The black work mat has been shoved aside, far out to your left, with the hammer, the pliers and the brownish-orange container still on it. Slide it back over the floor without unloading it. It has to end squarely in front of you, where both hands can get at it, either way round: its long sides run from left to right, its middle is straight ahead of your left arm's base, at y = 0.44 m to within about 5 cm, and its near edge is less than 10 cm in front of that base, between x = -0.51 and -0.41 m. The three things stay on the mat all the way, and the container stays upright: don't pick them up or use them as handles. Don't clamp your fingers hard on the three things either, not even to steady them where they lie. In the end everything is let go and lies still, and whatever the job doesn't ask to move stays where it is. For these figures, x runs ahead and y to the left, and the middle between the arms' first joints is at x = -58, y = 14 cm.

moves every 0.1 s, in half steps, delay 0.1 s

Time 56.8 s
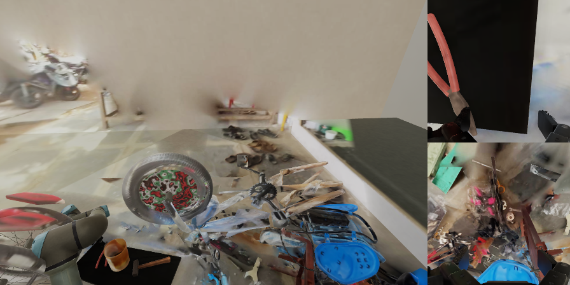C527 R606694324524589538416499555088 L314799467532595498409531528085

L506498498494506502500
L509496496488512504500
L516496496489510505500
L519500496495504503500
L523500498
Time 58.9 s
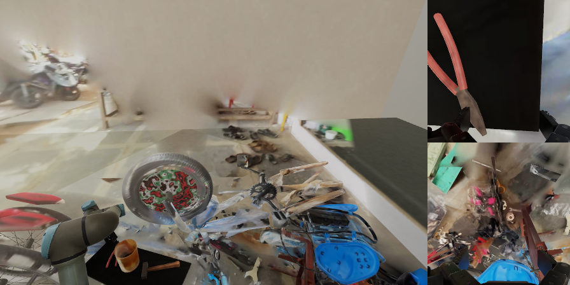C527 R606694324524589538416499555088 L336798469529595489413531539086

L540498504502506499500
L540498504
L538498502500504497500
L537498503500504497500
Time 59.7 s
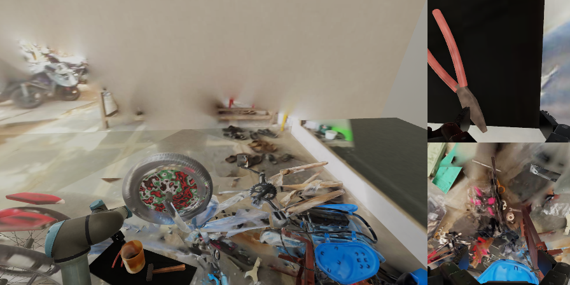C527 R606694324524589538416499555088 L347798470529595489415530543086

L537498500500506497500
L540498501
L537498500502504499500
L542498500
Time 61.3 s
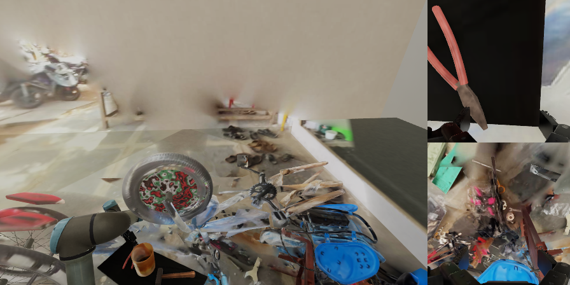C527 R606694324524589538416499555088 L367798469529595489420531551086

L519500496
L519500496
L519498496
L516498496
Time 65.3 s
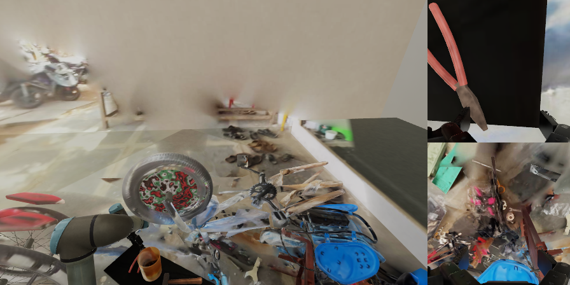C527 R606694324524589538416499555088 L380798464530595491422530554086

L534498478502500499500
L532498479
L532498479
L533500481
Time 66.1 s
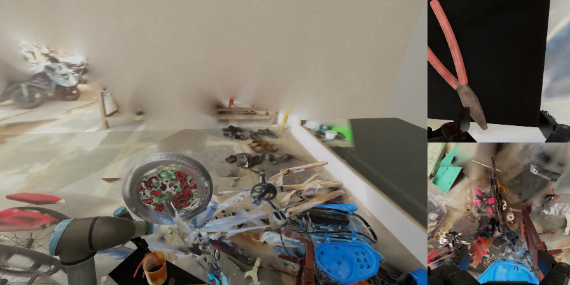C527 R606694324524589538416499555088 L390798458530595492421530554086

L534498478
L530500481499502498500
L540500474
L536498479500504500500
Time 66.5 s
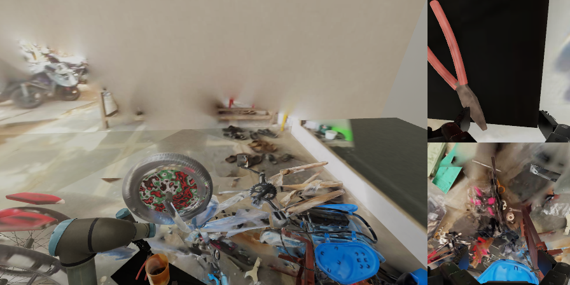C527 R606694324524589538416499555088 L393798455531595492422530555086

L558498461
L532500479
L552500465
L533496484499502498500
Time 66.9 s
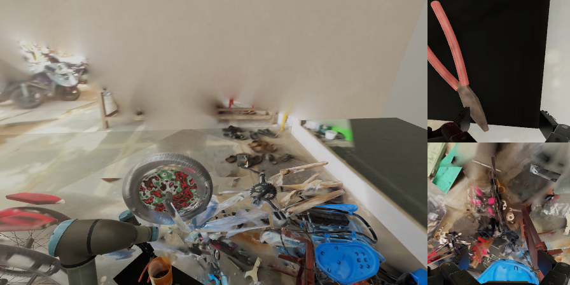C527 R606694324524589538416499555088 L399798452530595492423529556086

L555498463
L533498481499504498500
L558498464
L563502457499506498500
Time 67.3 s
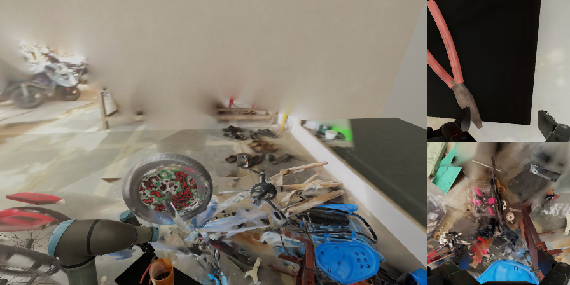C527 R606694324524589538416499555088 L401798450530595492423529556085

L558498464
L566500455499506498500
L569498455498506497500
L523500484
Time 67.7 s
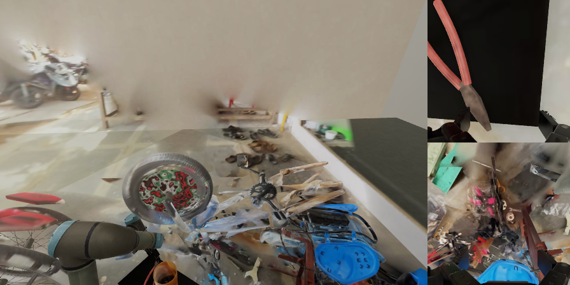C527 R606694324524589538416499555088 L408798446530595491424529558085

L536496474
L493496505
L474482509
L466470507
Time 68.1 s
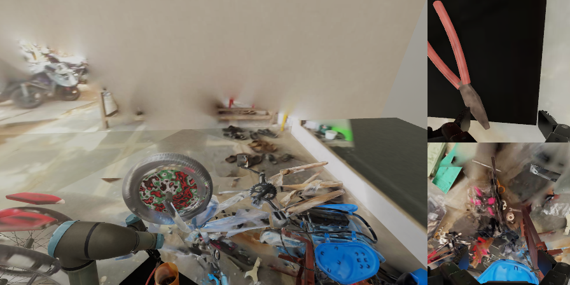C527 R606694324524589538416499555088 L411798444531595490425531558085

L454448494
L448434486
L437428467
L433430455
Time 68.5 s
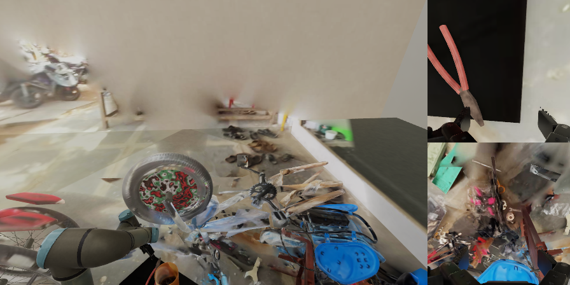C527 R606694324524589538416499555088 L402789442531595489425531558085

L451452459
L474472474
L491490487
L491492487
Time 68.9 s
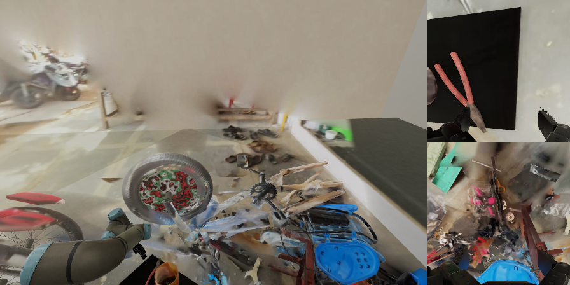C527 R606694324524589538416499555088 L395781436531595490425531558085

L492492489
L493492487
L495494489
L495494489
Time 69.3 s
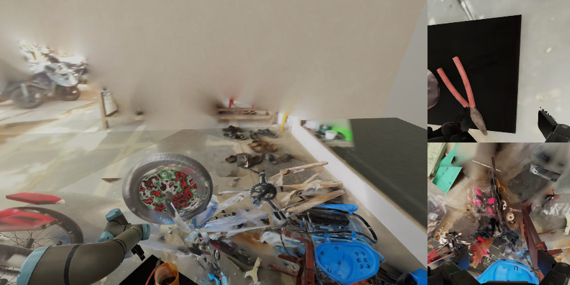C527 R606694324524589538416499555088 L393780434531595490425531558085

L494494492
L496494491
L497496492
L497496492
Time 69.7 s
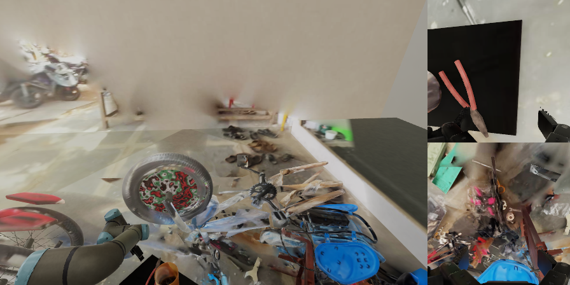C527 R606694324524589538416499555088 L392779432531595490425531558085

L497496492
L498496494
L498496494
L498498494
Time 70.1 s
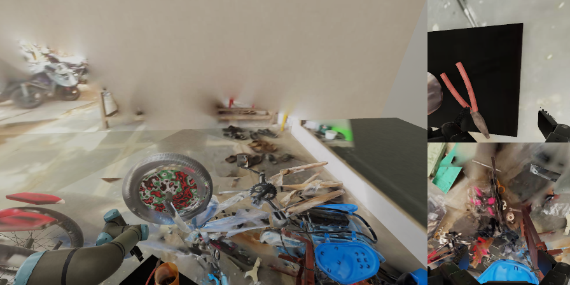C527 R606694324524589538416499555088 L392778431531595490425531558085

L498496494
L498498494
L498496494
L498496494
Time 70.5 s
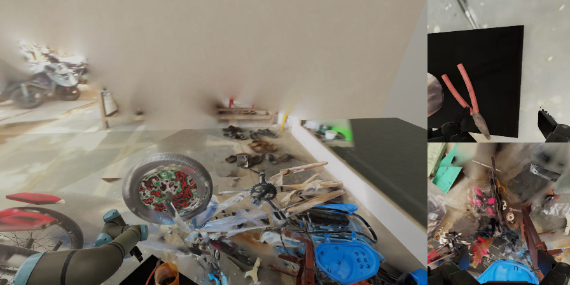C527 R606694324524589538416499555088 L392778430531595490425531558085

L498496494
L498498494
L500498493
L501498494
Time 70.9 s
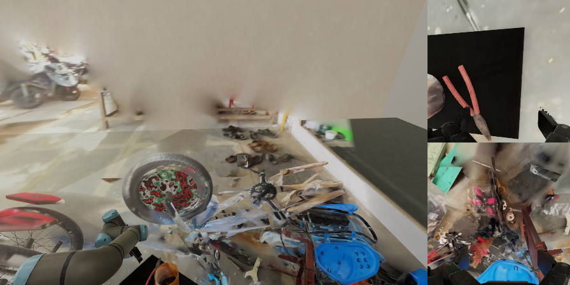C527 R606694324524589538416499555088 L392777430531595490425531558085

L500498497
L500498497
L502498496
L503500498
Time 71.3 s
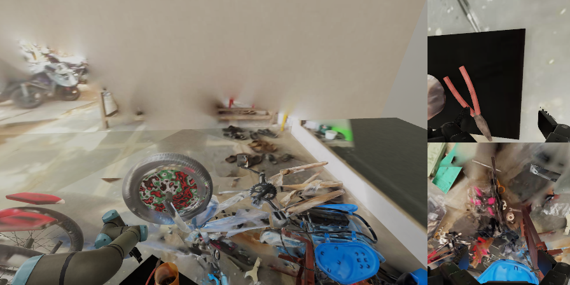C527 R606694324524589538416499555088 L392777429531595490425531558085

L500500500
L500500500
hold
hold
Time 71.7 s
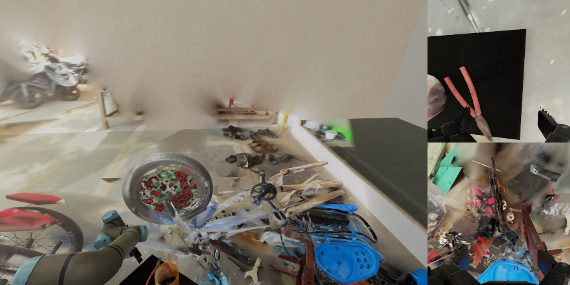C527 R606694324524589538416499555088 L392777429531595490425531558085

hold
hold
hold
hold
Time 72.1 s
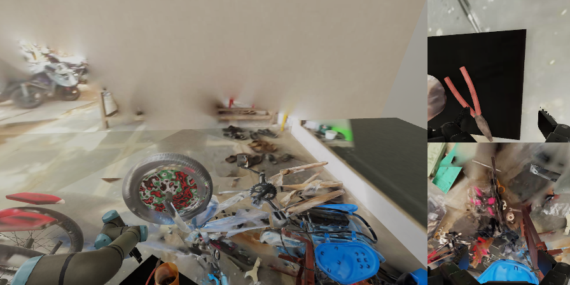C527 R606694324524589538416499555088 L392777429531595490425531558085

hold
hold
hold
hold
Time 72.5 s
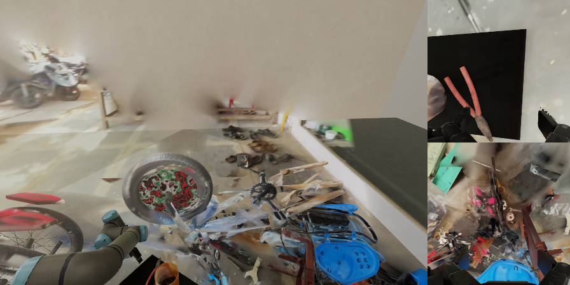C527 R606694324524589538416499555088 L392777429531595490425531558085

done
